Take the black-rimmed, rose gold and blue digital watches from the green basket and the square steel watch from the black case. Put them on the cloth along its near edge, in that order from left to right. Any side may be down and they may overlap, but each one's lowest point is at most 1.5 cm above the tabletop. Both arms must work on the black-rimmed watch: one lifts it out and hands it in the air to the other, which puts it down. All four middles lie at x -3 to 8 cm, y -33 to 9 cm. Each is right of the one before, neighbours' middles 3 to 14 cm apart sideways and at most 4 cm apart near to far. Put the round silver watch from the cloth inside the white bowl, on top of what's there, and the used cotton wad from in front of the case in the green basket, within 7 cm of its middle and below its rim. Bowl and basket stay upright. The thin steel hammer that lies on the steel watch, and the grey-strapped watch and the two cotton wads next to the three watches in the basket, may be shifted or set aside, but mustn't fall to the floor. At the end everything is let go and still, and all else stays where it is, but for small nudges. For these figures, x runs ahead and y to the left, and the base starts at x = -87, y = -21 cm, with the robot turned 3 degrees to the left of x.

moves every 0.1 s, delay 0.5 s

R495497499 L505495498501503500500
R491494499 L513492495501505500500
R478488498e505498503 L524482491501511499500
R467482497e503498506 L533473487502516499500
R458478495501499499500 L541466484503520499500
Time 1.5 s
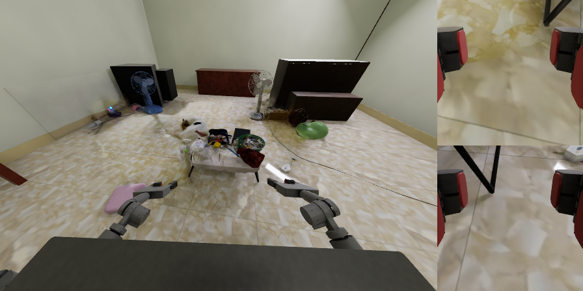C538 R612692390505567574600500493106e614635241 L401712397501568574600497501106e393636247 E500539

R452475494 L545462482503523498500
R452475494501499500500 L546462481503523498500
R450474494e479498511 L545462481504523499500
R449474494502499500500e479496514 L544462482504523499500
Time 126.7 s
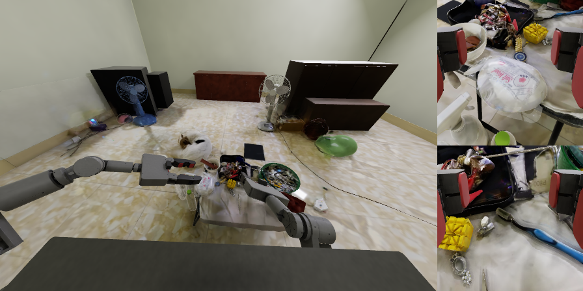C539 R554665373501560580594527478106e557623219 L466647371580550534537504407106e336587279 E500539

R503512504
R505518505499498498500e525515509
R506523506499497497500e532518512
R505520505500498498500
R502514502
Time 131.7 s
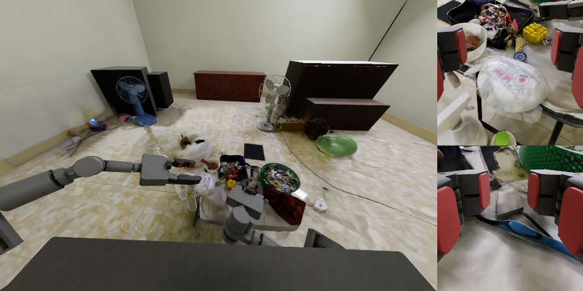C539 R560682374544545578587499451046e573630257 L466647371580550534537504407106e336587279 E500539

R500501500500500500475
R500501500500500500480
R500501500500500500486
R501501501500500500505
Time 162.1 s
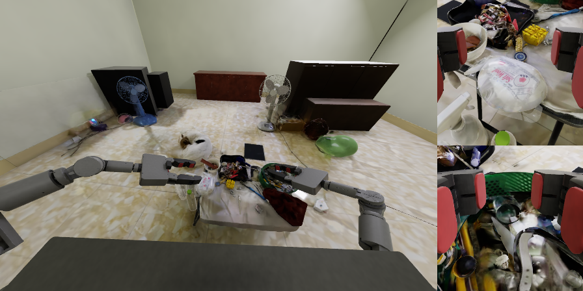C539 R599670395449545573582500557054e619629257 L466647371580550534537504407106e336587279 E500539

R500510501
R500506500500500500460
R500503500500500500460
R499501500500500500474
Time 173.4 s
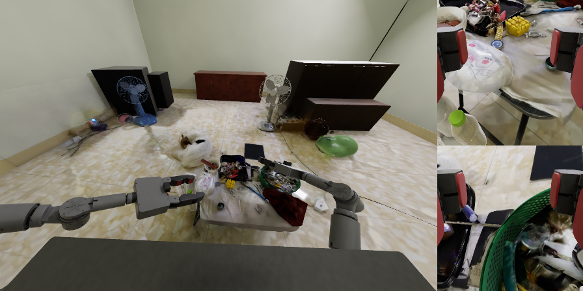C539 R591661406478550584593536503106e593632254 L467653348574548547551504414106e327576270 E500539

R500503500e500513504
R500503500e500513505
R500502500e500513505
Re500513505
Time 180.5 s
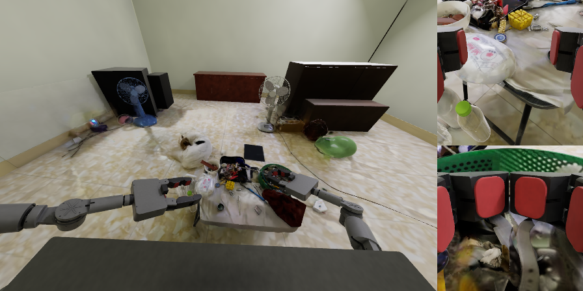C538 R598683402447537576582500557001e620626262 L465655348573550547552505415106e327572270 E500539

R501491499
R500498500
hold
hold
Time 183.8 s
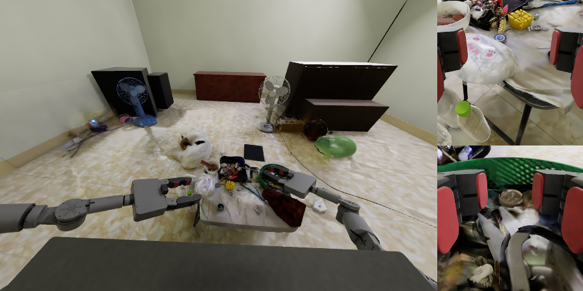C538 R596682405444534575580501560059e623623267 L465655348573550547552505415106e327572270 E500539

hold
R500500500500500500506
hold
hold
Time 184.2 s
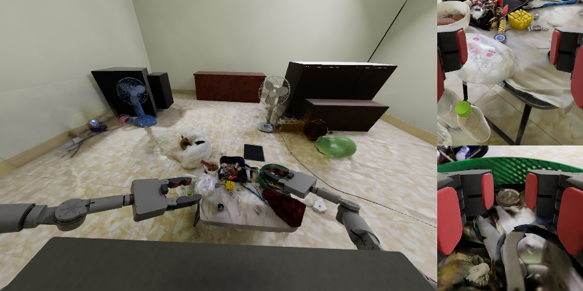C538 R597682406445534576581500559056e623623267 L465655348573550547552505415106e327572270 E500539

R500499500500500500511
hold
hold
R499500500500500500511
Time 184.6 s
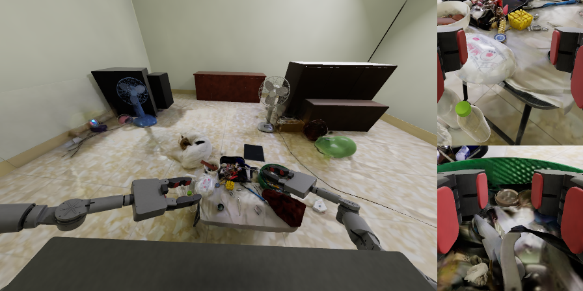C538 R597682406445534576581500559055e623623267 L465655348573550547552505415106e327572270 E500539

hold
hold
R500499500500500500510
hold
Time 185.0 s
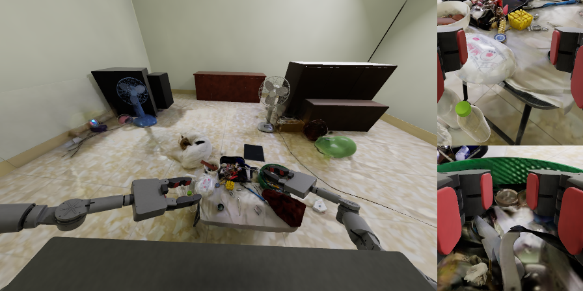C538 R597682406445534576581500559057e623623267 L465655348573550547552505415106e327572270 E500539

R500500500500500500506
hold
hold
R500499500500500500510
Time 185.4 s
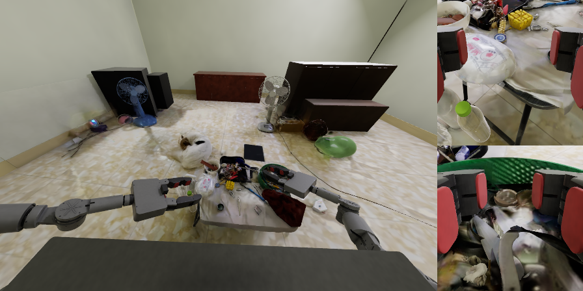C538 R597682406445534576581500559059e623623268 L465655348573550547552505415106e327572270 E500539

hold
hold
R500500500500500500509
hold
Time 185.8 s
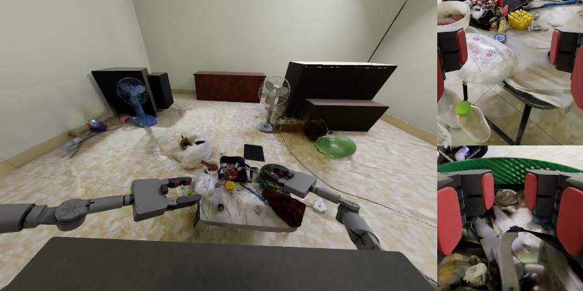C538 R597682406445534576581500559055e623623267 L465655348573550547552505415106e327572270 E500539

hold
R500499500500500500514
hold
hold
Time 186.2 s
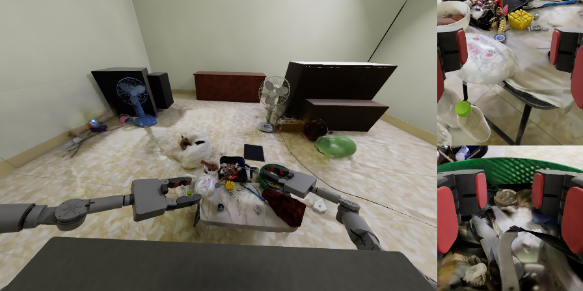C538 R597682406445534576581500559063e623623267 L465655348573550547552505415106e327572270 E500539

R500500500500500500514
hold
R500499500500500500506
R500499500500500500507
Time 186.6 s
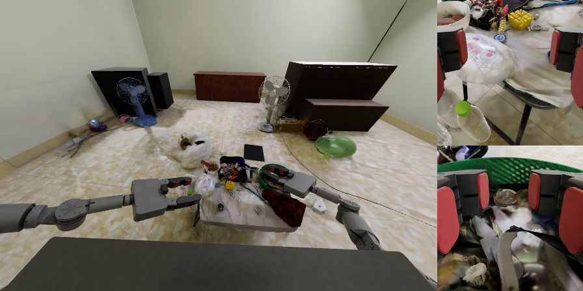C538 R597682406445534576581500559054e623623267 L465655348573550547552505415106e327572270 E500539

hold
R500500500500500500511
hold
hold
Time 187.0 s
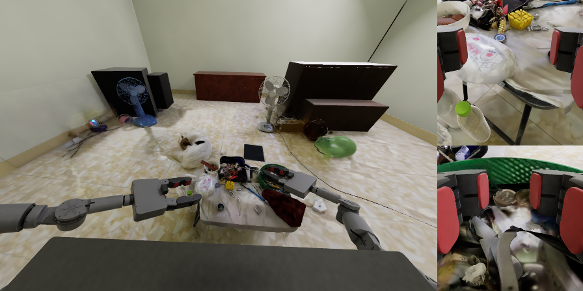C538 R597682406445534576581500559062e623623268 L465655348573550547552505415106e327572270 E500539

R500499500500500500510
hold
hold
R500500500500500500511
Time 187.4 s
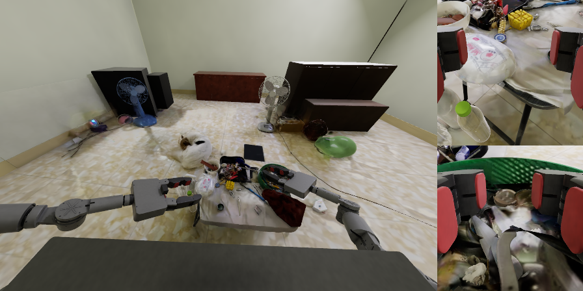C538 R597682406445534576581500559055e623623267 L465655348573550547552505415106e327572270 E500539

hold
R500499500500500500505
R500499500500500500514
hold
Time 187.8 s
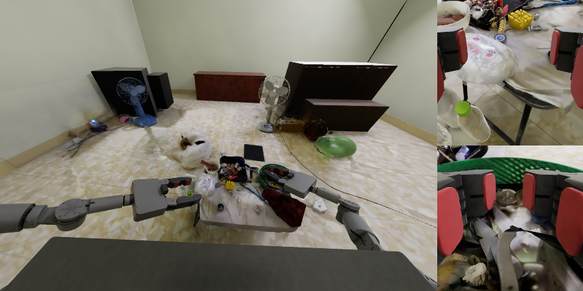C538 R597682406445534576581500559054e623623267 L465655348573550547552505415106e327572270 E500539

R500500500500500500505
R500500500500500500510
hold
R500499500500500500509
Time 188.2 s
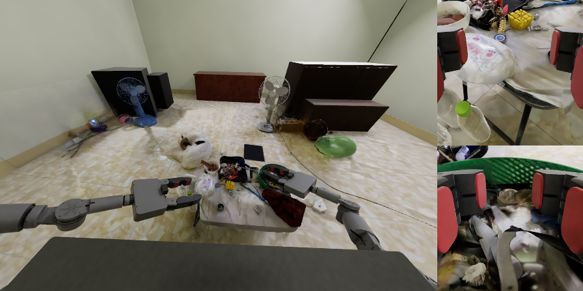C538 R597682406445534576581500559060e623623268 L465655348573550547552505415106e327572270 E500539

R500499500500500500509
hold
R500500500500500500513
hold
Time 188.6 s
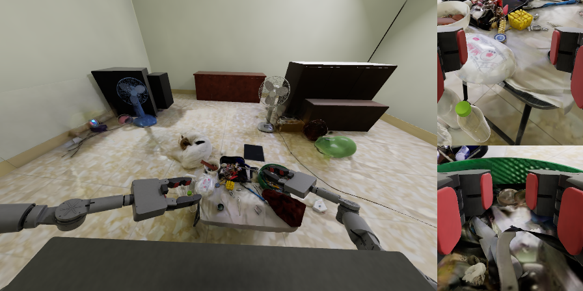C538 R597682406445534576581500559054e623623268 L465655348573550547552505415106e327572270 E500539

hold
R500500499500500500515
hold
hold
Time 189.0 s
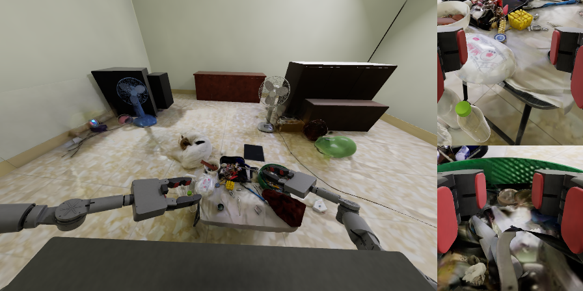C538 R597682406445534576581500559064e623623267 L465655348573550547552505415106e327572270 E500539

R500500500500500500509
hold
R500499500500500500509
hold
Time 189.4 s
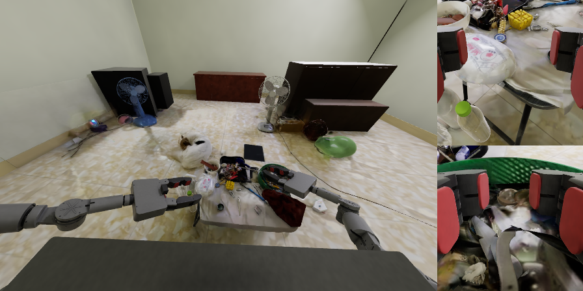C538 R597682406445534576581500559057e623623267 L465655348573550547552505415106e327572270 E500539

hold
R500500500500500500510
hold
hold
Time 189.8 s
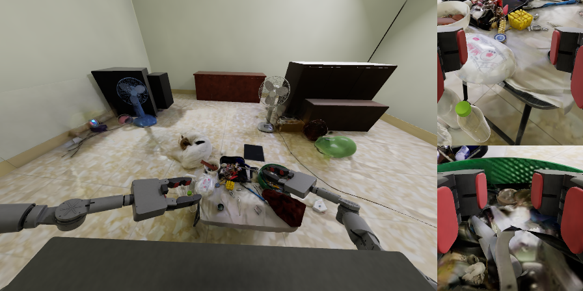C538 R597682406445534576581500559064e623623267 L465655348573550547552505415106e327572270 E500539

R500499500500500500515
hold
R500500500500500500506
R500500500500500500506
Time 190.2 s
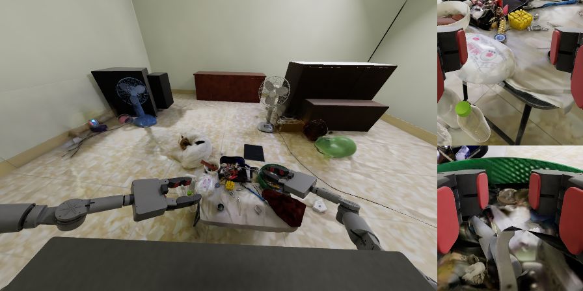C538 R597682406445534576581500559054e623623267 L465655348573550547552505415106e327572270 E500539

hold
R500499500500500500512
R500499500500500500506
hold
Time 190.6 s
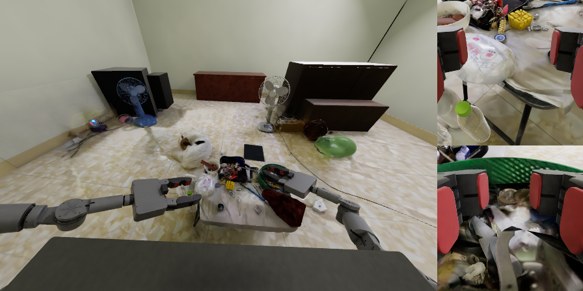C538 R597682406445534576581500559062e623623267 L465655348573550547552505415106e327572270 E500539

R500500500500500500510
hold
hold
R500499500500500500516
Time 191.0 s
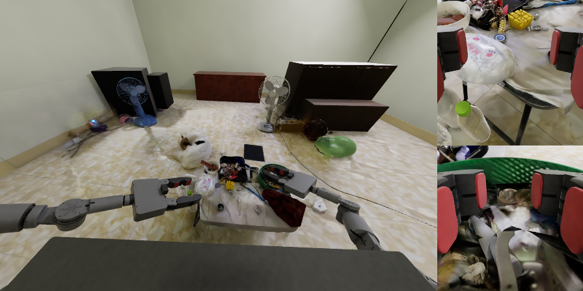C538 R597682406445534576581500559054e623623267 L465655348573550547552505415106e327572270 E500539

hold
hold
R500500500500500500511
hold
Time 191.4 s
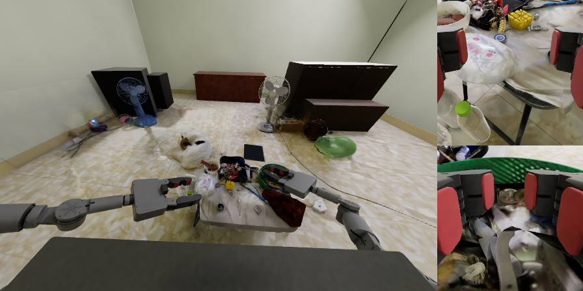C538 R597682406445534576581500559056e623623267 L465655348573550547552505415106e327572270 E500539

R500499500500500500508
R500499500500500500507
hold
R500500500500500500510
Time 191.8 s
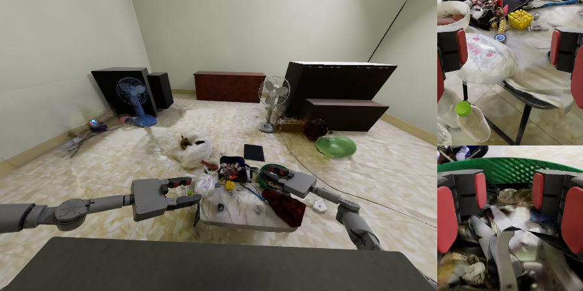C538 R597682406445534576581500559058e623623267 L465655348573550547552505415106e327572270 E500539

hold
hold
R500499500500500500512
hold
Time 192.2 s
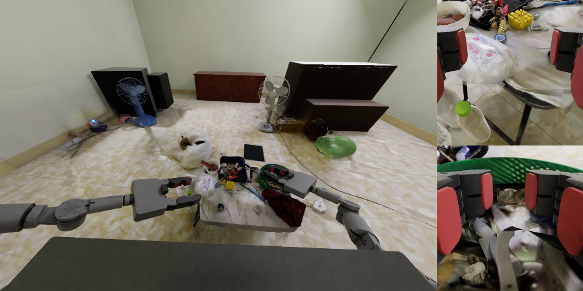C538 R597682406445534576581500559056e623623267 L465655348573550547552505415106e327572270 E500539

hold
R500500500500500500515
R501494499
R501488498
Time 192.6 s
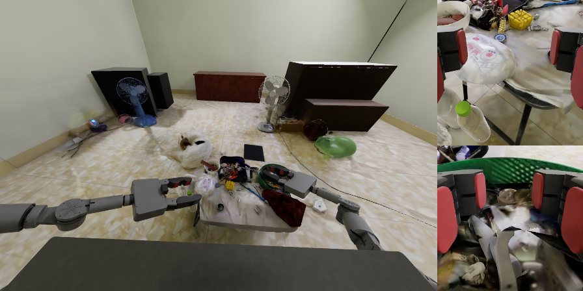C538 R597682406445534576581500559065e623623267 L465655348573550547552505415106e327572270 E500539

R503479496500500500525
R504471494499500500505
R499474494496504502524
R495478494494507504534
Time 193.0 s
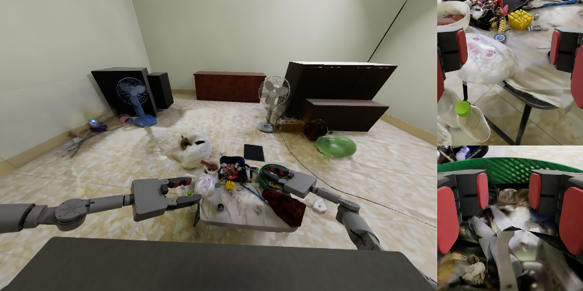C538 R597682405445534576581500559052e622623267 L465655348573550547552505415106e327572270 E500539

R487487495490512507510
R483491497488515509506
R483490499487516509508
R482493498486517509520e463505491
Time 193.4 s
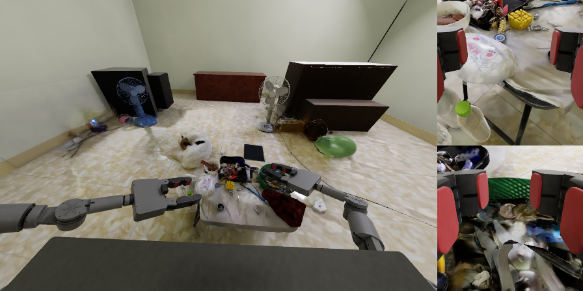C538 R598672404446535576582501558073e621625263 L465655348573550547552505415106e327572270 E500539

R484493499489515507500e464502496
R486493499491512506512
R491495499494508504507
R495498500496505503500
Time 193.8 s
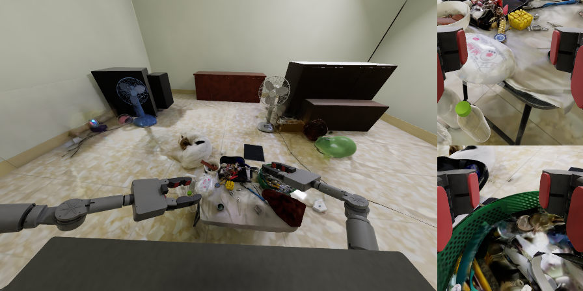C538 R593666402455541580589519540092e611630255 L465655348573550547552505415106e327572270 E500539

R497499500498502501500
hold
hold
hold
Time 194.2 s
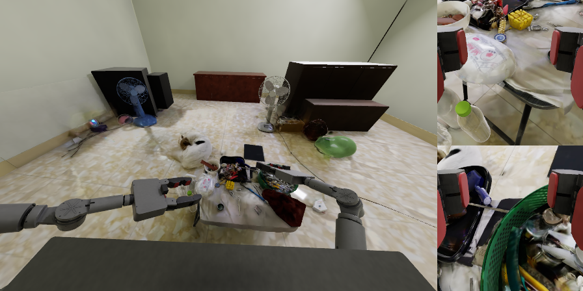C538 R585664402466549580592533519105e598632253 L465655348573550547552505415106e327572270 E500539

hold
R498505502
R495511504
R493517506
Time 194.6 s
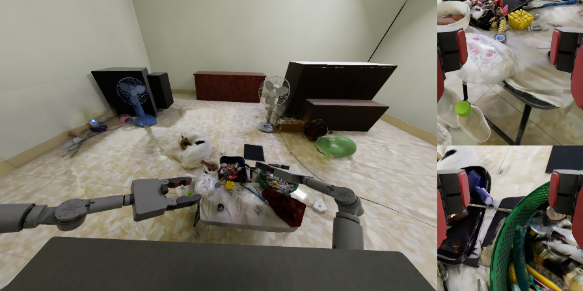C538 R585664402468551580592535515106e596632253 L465655348573550547552505415106e327572270 E500539

R492521506
R494518504
R497513502
R499510501
R500510500
R500506500
